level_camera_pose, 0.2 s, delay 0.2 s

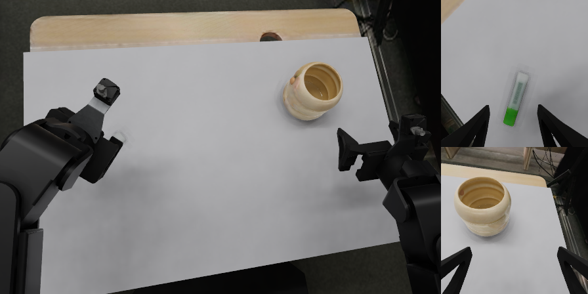R 350 491 152, -4 55 83, 98 -14 14, 99. L -142 506 124, 5 92 38, 86 15 -49, 55. Base. Camera 609, 14 97 22, 99 -14 0
R587623288496555583598486514099 L465626281505592538586515451055 B500500500

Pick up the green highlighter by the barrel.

R587623288496555583598486514100 L464629282505598519576508436056
